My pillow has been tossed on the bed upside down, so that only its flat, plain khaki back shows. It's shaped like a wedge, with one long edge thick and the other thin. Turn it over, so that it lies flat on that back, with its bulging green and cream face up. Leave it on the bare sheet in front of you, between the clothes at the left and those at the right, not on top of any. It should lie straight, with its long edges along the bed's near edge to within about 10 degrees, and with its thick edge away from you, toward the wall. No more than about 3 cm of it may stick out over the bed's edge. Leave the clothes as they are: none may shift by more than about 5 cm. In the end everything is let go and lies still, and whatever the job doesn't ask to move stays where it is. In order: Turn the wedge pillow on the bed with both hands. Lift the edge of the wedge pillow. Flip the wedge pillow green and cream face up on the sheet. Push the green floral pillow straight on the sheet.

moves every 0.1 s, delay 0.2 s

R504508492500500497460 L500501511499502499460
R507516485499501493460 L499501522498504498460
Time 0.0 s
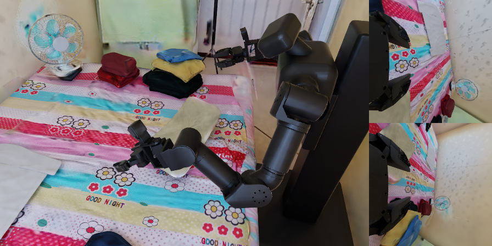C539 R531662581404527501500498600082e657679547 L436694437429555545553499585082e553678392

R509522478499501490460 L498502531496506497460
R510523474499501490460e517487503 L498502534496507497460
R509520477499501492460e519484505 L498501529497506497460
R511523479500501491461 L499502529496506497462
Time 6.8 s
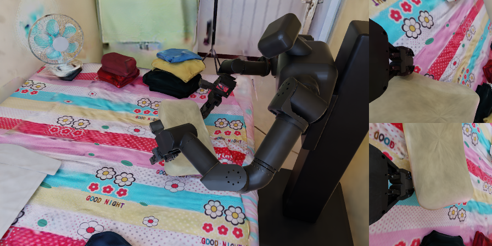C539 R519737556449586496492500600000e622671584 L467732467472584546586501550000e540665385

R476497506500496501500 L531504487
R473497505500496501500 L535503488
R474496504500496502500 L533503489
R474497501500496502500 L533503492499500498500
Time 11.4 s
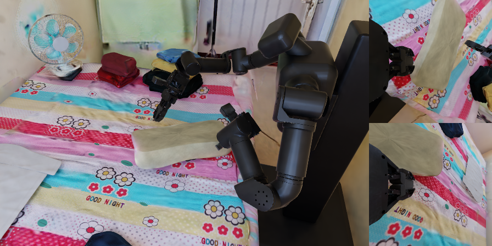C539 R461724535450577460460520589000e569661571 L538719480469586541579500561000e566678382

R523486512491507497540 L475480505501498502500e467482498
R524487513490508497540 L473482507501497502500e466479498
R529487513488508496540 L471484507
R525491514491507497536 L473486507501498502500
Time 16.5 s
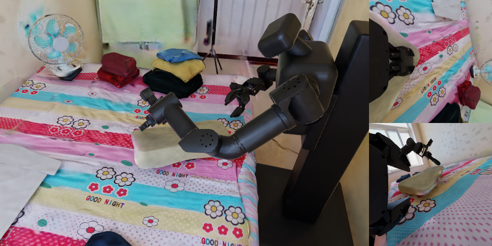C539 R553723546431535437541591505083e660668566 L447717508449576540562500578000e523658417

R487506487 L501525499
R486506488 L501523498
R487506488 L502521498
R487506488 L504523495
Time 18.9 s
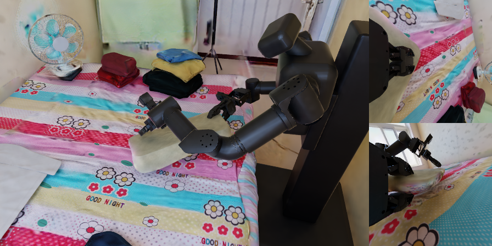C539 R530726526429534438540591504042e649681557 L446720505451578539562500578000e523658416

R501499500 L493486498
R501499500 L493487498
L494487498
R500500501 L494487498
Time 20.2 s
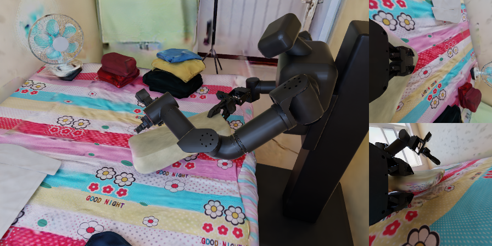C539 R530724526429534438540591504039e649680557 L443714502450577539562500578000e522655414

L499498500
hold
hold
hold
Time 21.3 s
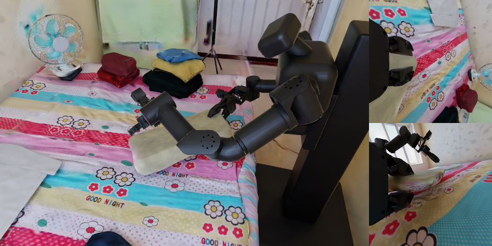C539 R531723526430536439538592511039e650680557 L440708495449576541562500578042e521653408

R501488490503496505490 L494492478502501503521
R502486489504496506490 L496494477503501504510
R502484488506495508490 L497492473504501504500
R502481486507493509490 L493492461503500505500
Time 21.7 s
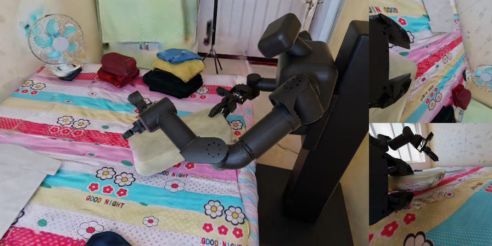C539 R531721524430536439531593520038e651679557 L437703485446571545564499577081e524651397

R501485489504495506490 L496494477502501503500
R501485489504495506490 L498497476503501503500
R501484488506494508490 L498494472504501504500e518502474
R501481487507493509490 L495495460503500505500e521500470
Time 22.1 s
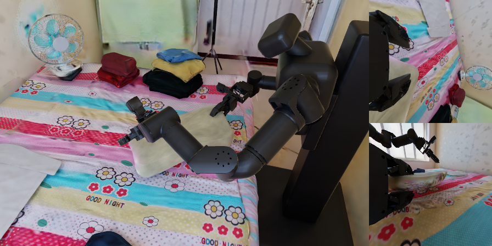C539 R531716522430536438522593530036e652679556 L435699474443566549565499576083e529650386

R501485490504495506490 L498497477503501503500
R501485490504496506490 L500499475503500503500
R501483489506495508490 L501497471504501504500
R500480488507493509490 L499499460503501505500
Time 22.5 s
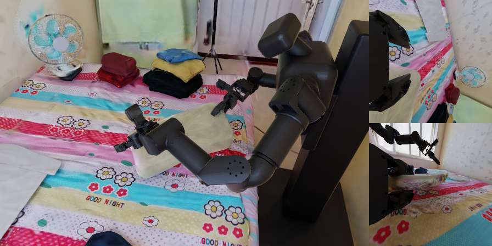C539 R532713520431536438513591539035e653679557 L434697464440560553566499575083e534650377

R500484490504495506490 L500501475502501503500
R500485490504495506490 L501502475502500503500
R500484490506494507490 L501499470504501504500
R500481488508493508490 L501501459503501505500
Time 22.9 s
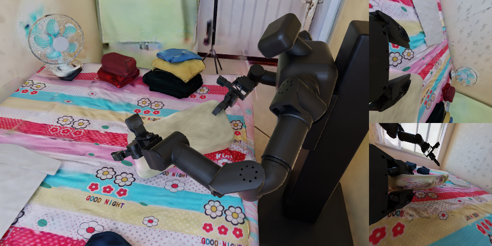C539 R532708518431537438502587549033e653678558 L434695452437553558567499574083e542646368

R500485490504495506490 L501503473
R500485490504495506490 L502505473502500502500
R500485489507494507490 L503501469504501504500
R500483488508493508490 L502504458504500504500
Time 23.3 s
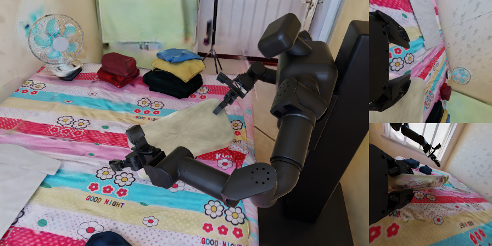C539 R532705516432538437493582557033e653677559 L434694441436547560568500573083e547643362

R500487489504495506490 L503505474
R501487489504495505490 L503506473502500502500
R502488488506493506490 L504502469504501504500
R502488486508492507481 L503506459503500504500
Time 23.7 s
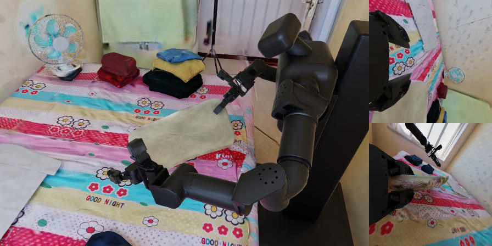C539 R531702515432540439483573566026e652677561 L435693429434538565570499572083e553640358

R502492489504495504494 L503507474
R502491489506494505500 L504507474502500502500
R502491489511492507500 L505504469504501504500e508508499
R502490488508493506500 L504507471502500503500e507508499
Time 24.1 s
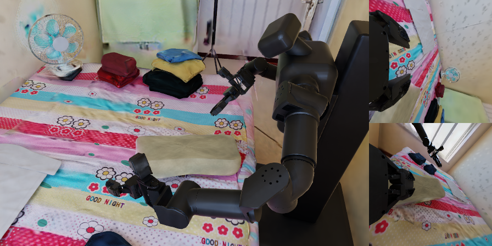C539 R531699513433542439474564572000e651676564 L436693418433531567571500571083e555639356

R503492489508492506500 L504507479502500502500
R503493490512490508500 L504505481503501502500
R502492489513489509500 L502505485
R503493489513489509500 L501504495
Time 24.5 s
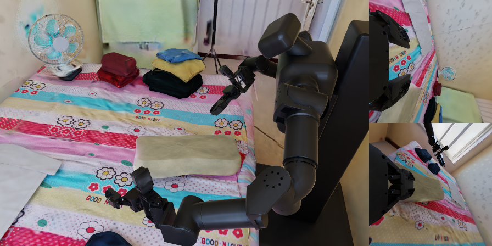C539 R531697512435546440462549579000e649674569 L438693408433525570572500569083e557641356

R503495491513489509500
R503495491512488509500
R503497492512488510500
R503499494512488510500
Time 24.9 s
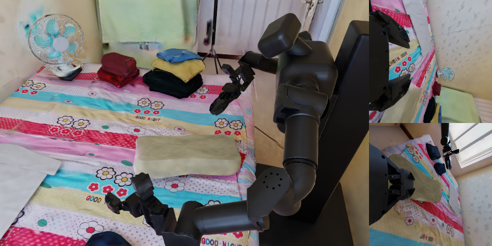C539 R531696511436550442447526581000e646669577 L438694406433524570572500570083e558642356

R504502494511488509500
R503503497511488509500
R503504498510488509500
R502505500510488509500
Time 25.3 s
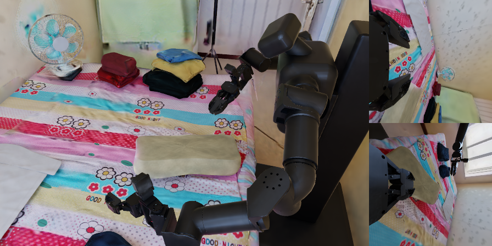C539 R530695511436550442433501574000e644662585 L438694406433524570572500570083e558642356

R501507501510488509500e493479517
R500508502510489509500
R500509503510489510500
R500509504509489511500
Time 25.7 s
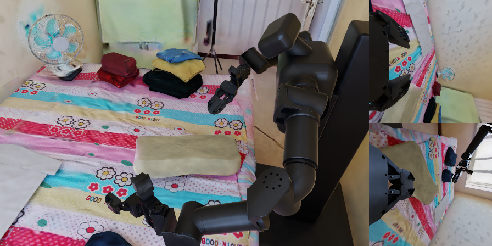C539 R528695513437549440424477561000e642653592 L438694406433524570572500570083e558642356

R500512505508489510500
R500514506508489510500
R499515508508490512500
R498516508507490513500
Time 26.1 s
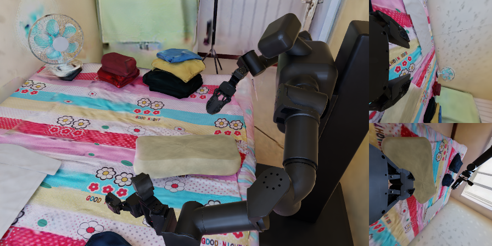C539 R527698515438546437422455544000e641649595 L438694406433524570572500570083e558642356

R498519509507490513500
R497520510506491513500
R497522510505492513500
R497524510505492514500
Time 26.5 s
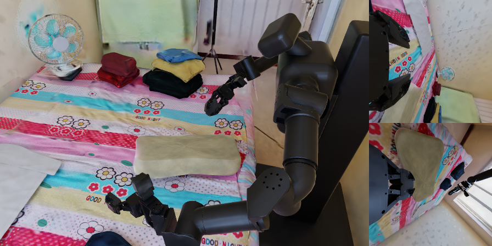C539 R526702518438541433428437528000e640649595 L438694406433524570572500570083e558642356

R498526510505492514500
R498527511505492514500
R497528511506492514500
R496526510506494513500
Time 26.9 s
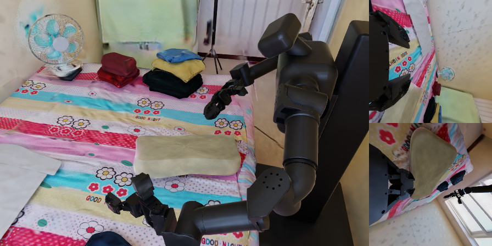C539 R525711522439531427443419512000e636658591 L438694406433524570572500570083e558642356

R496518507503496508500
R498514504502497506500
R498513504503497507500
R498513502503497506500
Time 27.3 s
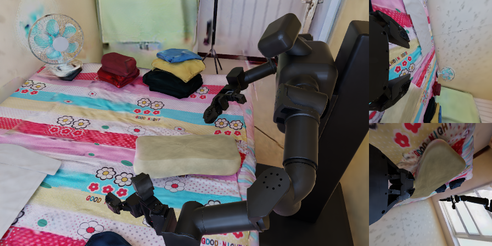C539 R525720525441526423457410503000e631665588 L438694406433524570572500570083e558642356

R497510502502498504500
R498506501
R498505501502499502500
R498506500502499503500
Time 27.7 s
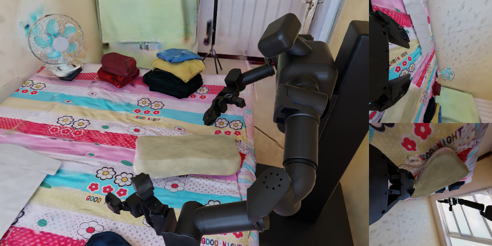C539 R524724526442523422465406498000e628667587 L438694406433524570572500570083e558642356

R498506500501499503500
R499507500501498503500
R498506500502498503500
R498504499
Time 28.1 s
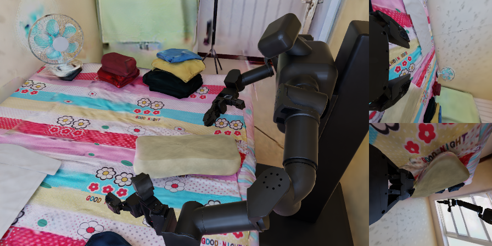C539 R525726527443522421469405496000e627668586 L438694406433524570572500570083e558642356

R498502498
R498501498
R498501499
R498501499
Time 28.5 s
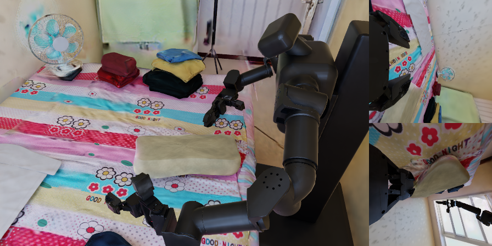C539 R524727527443522421471404494000e626669586 L438694406433524570572500570083e558642356

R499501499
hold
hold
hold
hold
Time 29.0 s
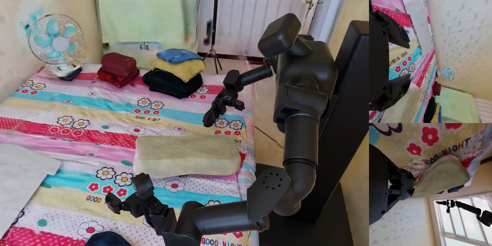C539 R524727527443522421471404494000e625669586 L438694406433524570572500570083e558642356

hold
R500498499498502497500 L501500504499500500460
R500496499495503494500 L501500508499500499460
R503496500493504490500 L503501513498500498460
R503496501492505487500 L504502516497500498460
R506497499491506486500 L506502520496501497460
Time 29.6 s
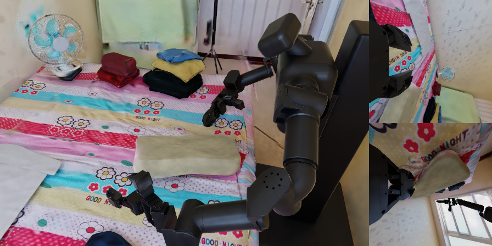C539 R523726527442522422465406500000e626668586 L438694408432525569571499570056e558641356

R507495498490506486500 L506503521496501497462
R510496497490506485500 L505500521496502498475
R510496498490506485500 L505501521496501497490
R512496496489506485540 L504500520496501497500
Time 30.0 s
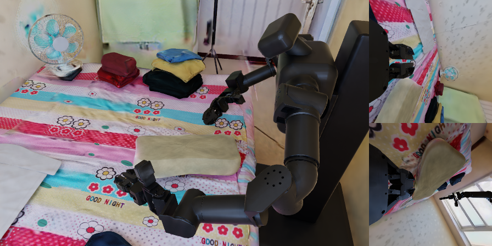C539 R524723527439523424448416517000e630666587 L440695416434531568572500570005e558639355

R512495496489506485540 L504500521497501498500
R514495495489506485540 L504501521497501498500
R514495495489506486540 L505502523497501497500
R515495495489506486540 L504501523496501497500
